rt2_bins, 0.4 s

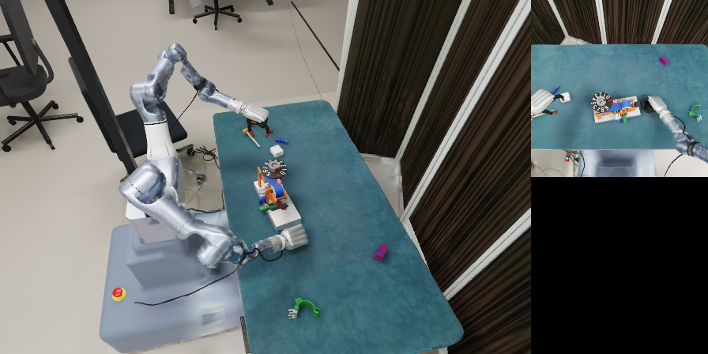R 439 -153 18, -16 83 -53, 98 19 -1, 0, tips -16 102 95, -37 108 127, -34 77 77, -48 82 64, -65 80 58. L 405 279 167, -1 -43 -90, 88 -44 20, 55, tips -4 90 126, 11 133 148, 13 82 71, 32 78 72, 49 80 66. Camera 225 -829 1142, 12 65 -75, 98 -19 -1

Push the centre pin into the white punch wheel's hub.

0 128 128 128 128 128 128 255 128 128 128 128 128 128 128 128 128 128 128 128 128 128 128 121 166 110 110 138 160 121 128 128 128 128 128 128 128 128 128 128 128 128 128 128 128
